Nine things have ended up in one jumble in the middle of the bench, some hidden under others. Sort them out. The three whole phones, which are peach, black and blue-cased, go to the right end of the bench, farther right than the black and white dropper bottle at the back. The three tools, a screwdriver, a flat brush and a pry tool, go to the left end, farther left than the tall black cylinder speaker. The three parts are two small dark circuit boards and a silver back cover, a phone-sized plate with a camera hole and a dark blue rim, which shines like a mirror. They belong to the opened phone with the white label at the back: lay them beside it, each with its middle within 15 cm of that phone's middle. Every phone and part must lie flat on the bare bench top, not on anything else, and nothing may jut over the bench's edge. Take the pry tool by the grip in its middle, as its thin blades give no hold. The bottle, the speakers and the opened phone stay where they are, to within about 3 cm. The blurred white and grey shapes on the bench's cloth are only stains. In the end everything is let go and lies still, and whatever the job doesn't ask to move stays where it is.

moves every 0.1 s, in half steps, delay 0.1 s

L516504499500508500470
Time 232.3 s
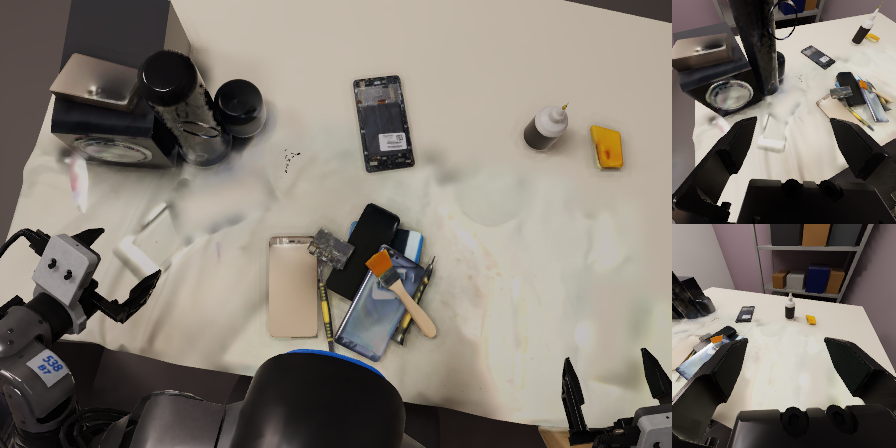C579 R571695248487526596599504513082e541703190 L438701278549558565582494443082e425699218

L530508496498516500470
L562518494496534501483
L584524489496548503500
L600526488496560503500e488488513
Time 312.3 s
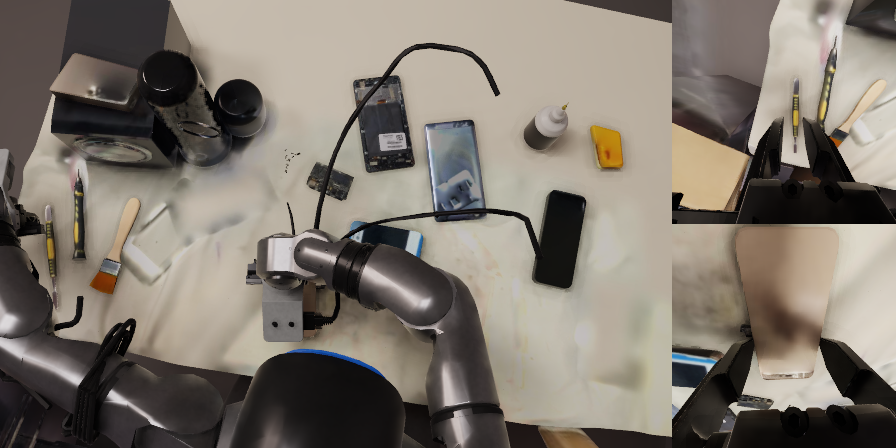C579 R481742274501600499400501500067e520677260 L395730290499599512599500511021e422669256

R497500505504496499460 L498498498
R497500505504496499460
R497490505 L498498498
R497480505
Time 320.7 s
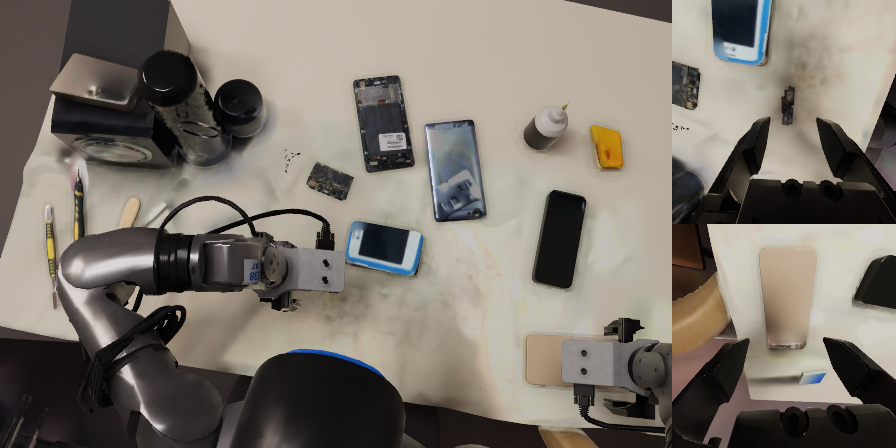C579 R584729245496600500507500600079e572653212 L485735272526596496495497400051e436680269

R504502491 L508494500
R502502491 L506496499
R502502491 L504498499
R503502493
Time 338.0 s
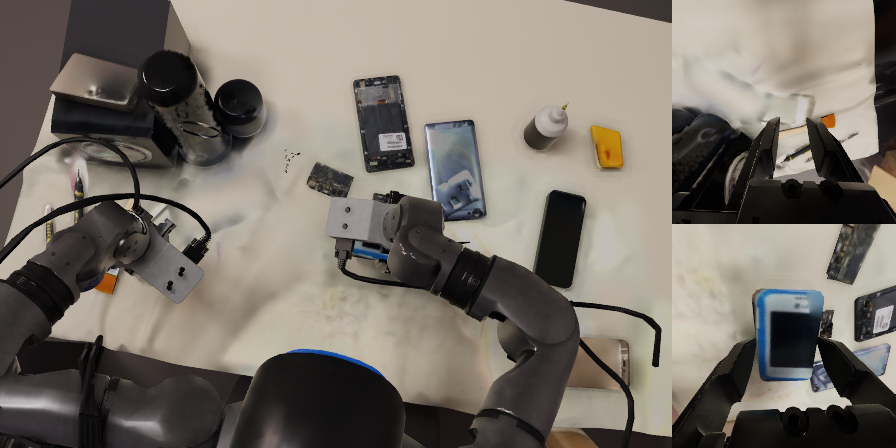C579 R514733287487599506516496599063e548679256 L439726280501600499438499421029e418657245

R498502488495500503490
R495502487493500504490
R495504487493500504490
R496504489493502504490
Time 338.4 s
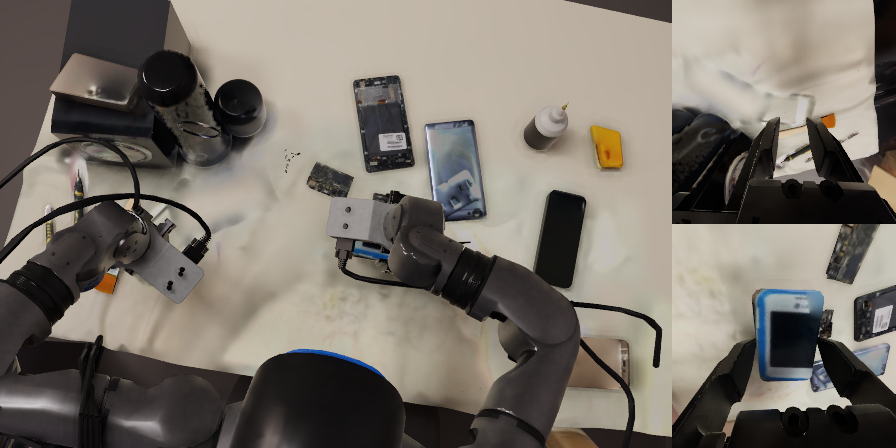C579 R514733287487599506516496599063e548679256 L439726280501600499438499421029e418657245

R496504489495500503490
R495504487495500503490
R495502487493500504490
R495502487493500504490
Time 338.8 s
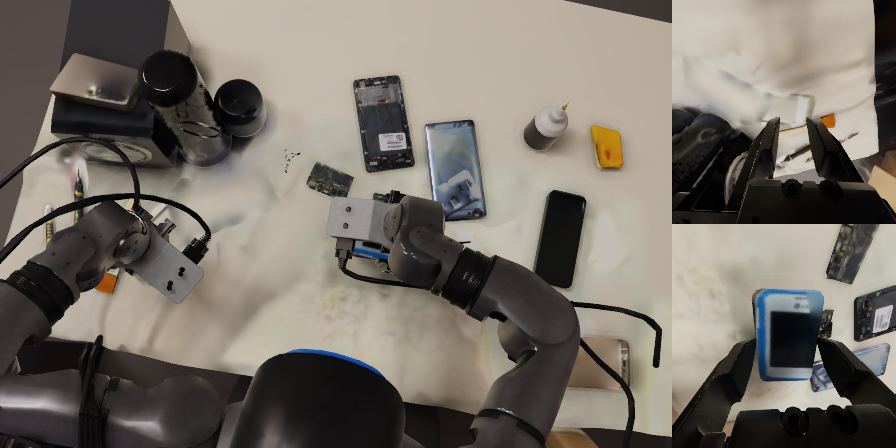C579 R514733287487599506516496599063e548679256 L439726280501600499438499421029e418657245

R497504486492502502490
R496502489494502501490
R498502488494502501490
R496502489495500503490
R496502489495500503490
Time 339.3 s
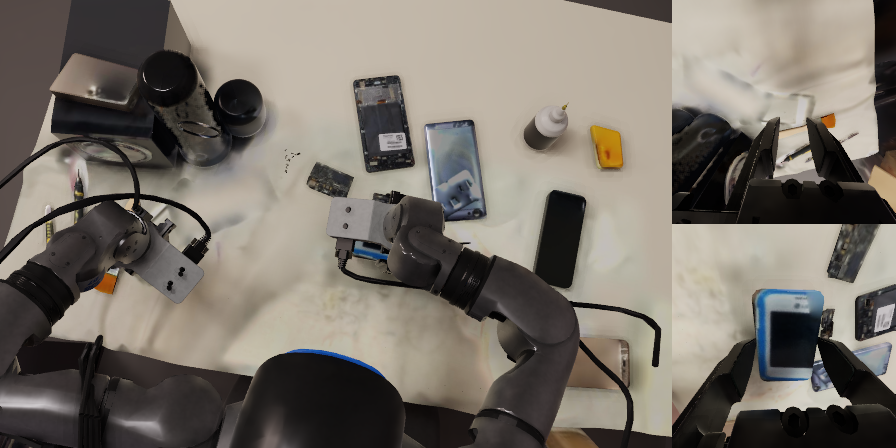C579 R514733287487599506517496598063e548679255 L439726280501600499438499421029e418657245

R496502489495500503490
R519502484494506501490
R541500481494512501490
R584498473494526501490
R609494466492536502490
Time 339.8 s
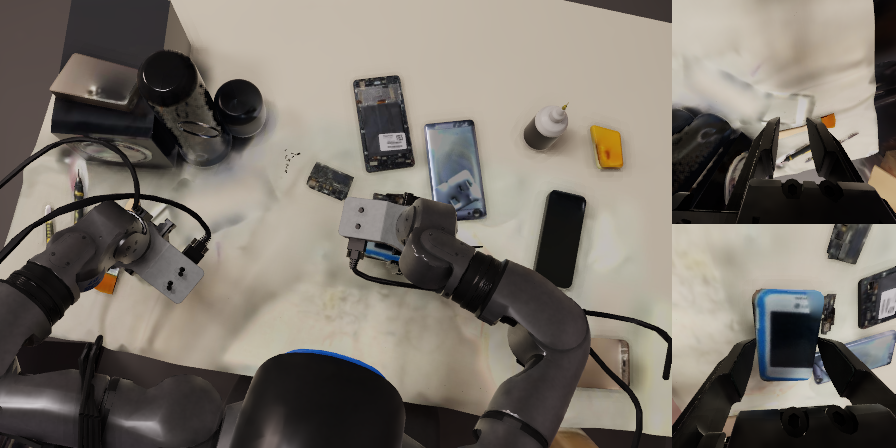C579 R520733286489599507522496597063e552678253 L439726280501600499438499421029e418657245

R633492463494546499490
R627490464495548503490
R626492466497554505490
R623490471497560507490
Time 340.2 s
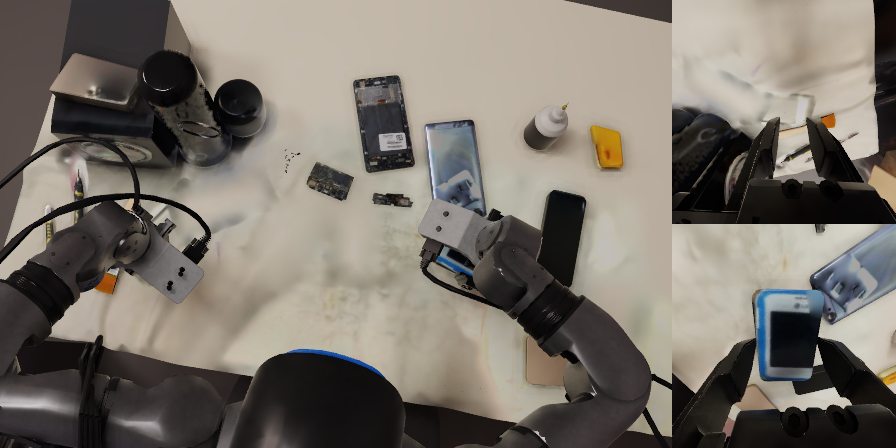C579 R546732281494600508549496587063e565676242 L439726280501600499438499421029e418657245

R621490474499568506490
R618490476499574506490
R612490477500580508490
R610492478500584510490e505506483
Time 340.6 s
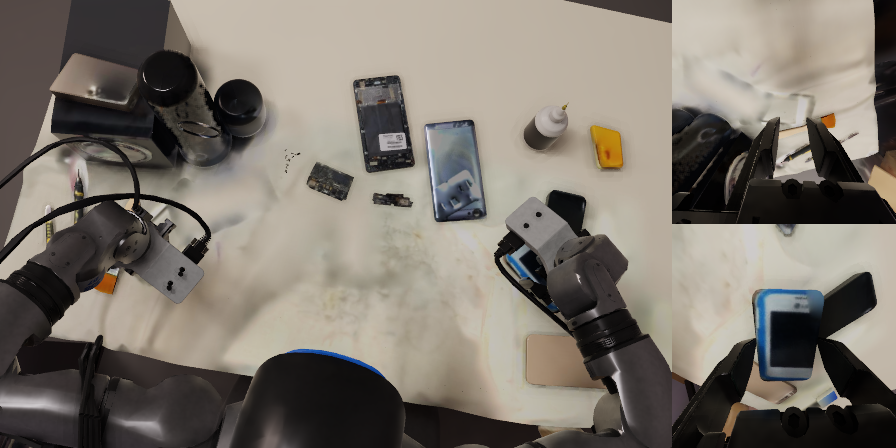C579 R569731276498599510579496561063e570674233 L439726280501600499438499421029e418657245

R605494475500584510490e500508492
R607494476502584508490
R602510479502572502490
R587530478500562502490
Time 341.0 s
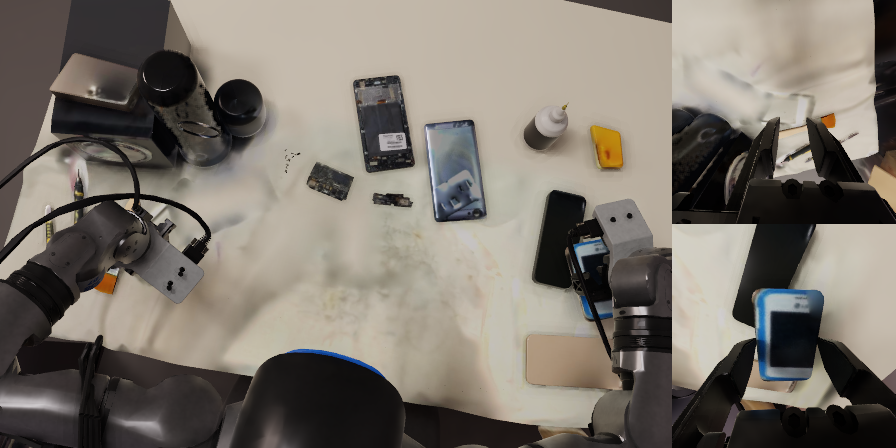C579 R586730273497599512599501517063e570675233 L439726280501600499438499421029e418657245

R558550482500538500490
R537560482498520498490
R524554485497508496490
R518542486497504496490
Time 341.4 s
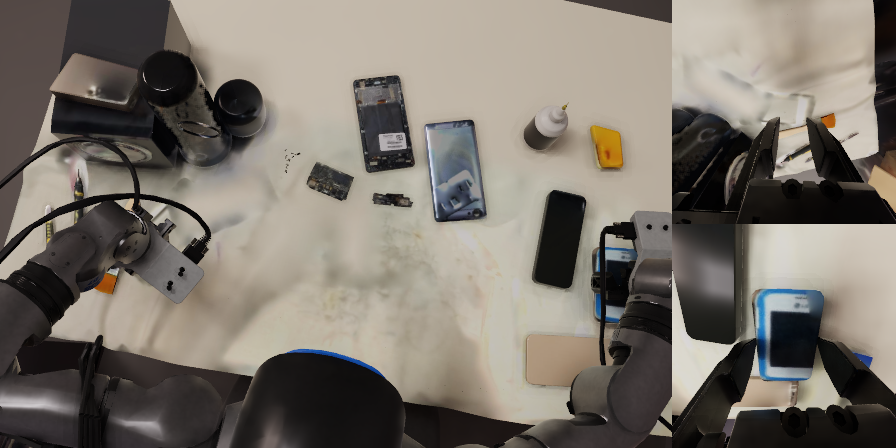C579 R593739272497599514600504495063e567678238 L439726280501600499438499421029e418657245

R518520486497502495490
R516510487497500495490
R511510485495498495514
R512510487494498493513
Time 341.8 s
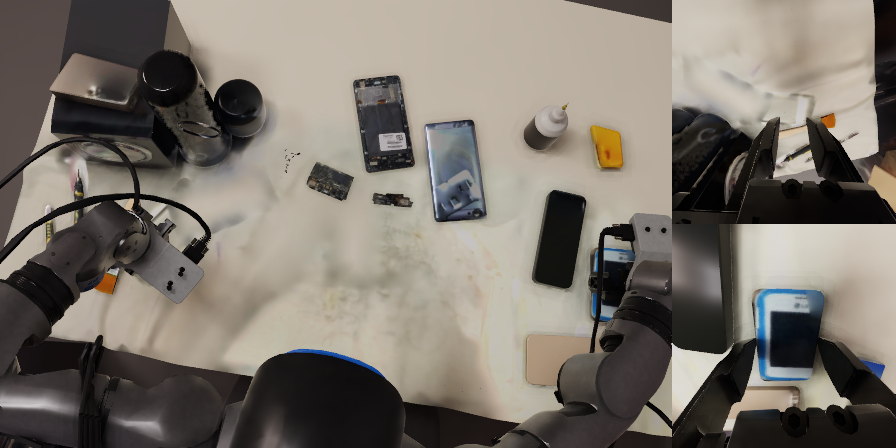C579 R594741273497599515600504493064e564679241 L439726280501600499438499421029e418657245

R509508486495498495510
R509504486495500497500
R507502486
R509502486495502497500
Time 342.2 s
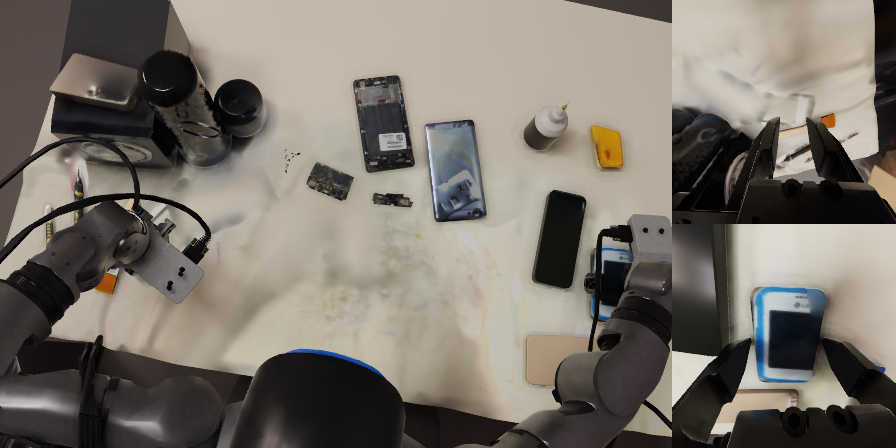C579 R594743272498599515600503494075e564680241 L439726280501600499438499421029e418657245

R508500488
R510502488
R508484488
R506466489
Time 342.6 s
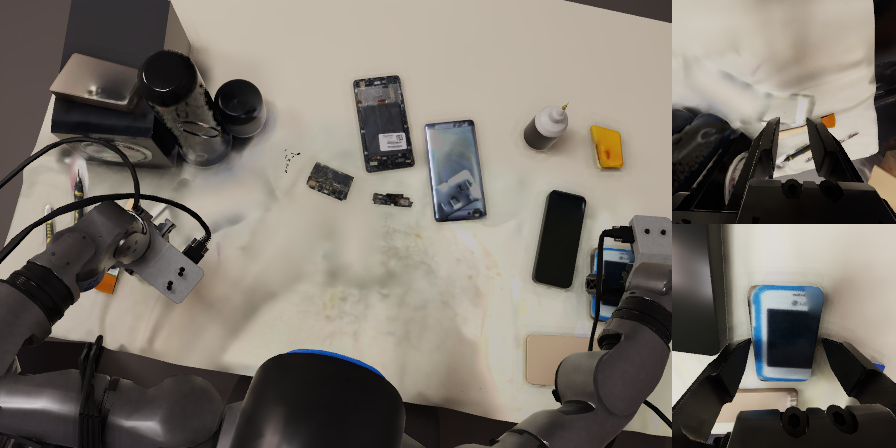C579 R595742272498599514600503493075e564679240 L439726280501600499438499421029e418657245

R500432492496498499507
R497410495498500500507
R489420496
R483442497499500506500
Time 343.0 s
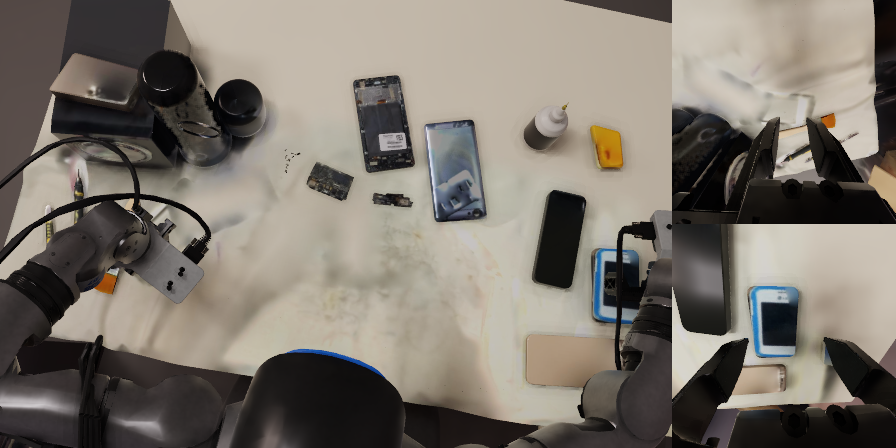C579 R598729271503599513600498494081e569674236 L439726280501600499438499421029e418657245

R487472495497500507500
R492490491497502507500
R493502493497502507500
R496504493
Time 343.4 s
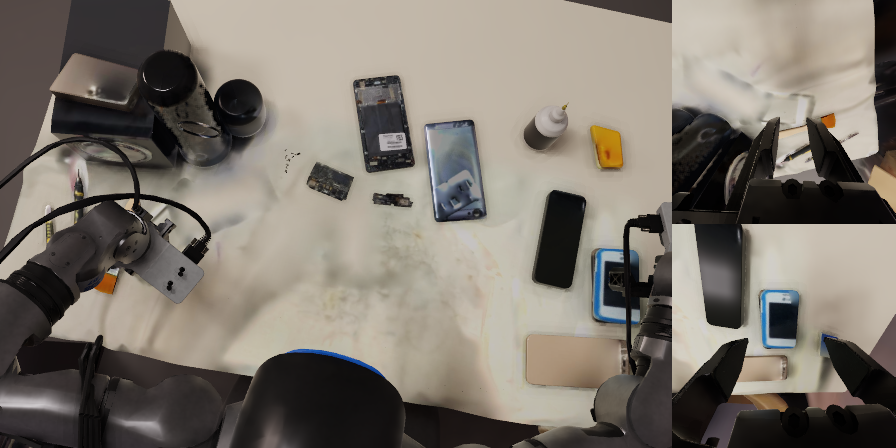C579 R596724272501599513600499495081e570671235 L439726280501600499438499421029e418657245

R496504493
R496504493
R496504493
R496504493
R496504493
R496504493
R496504493
R495504495
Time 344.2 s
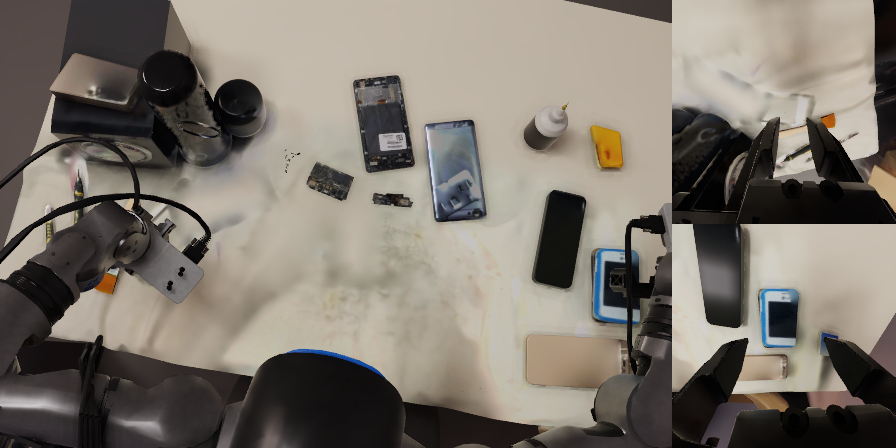C579 R596724271501599513600500494081e570671235 L439726280501600499438499421029e418657245

R497502496
hold
hold
hold
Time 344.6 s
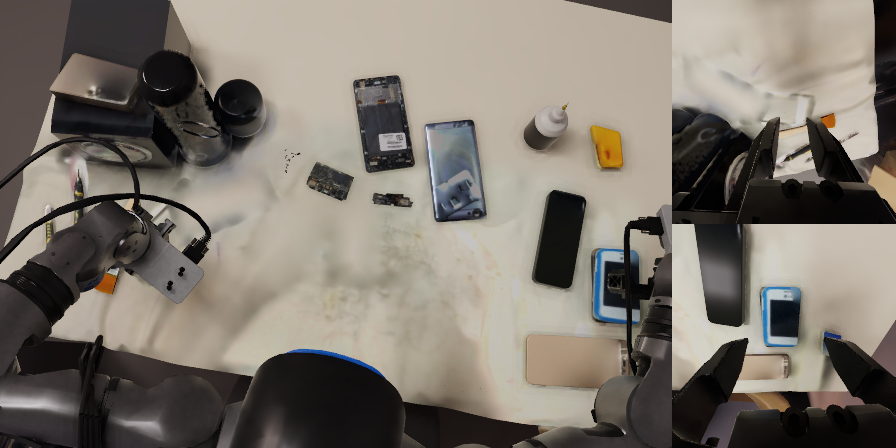C579 R596724271500599512600501494081e570671235 L439726280501600499438499421029e418657245

hold
hold
hold
hold
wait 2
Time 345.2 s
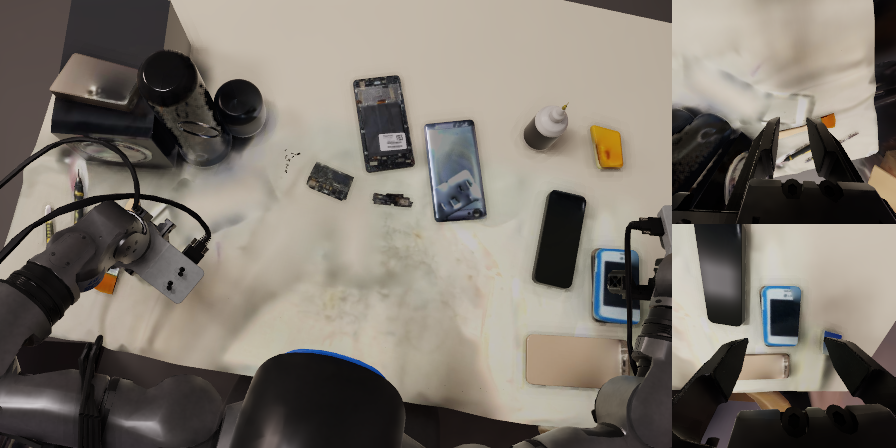C579 R596724271500599512600501494081e570671235 L439726280501600499438499421029e418657245

hold
hold
hold
hold
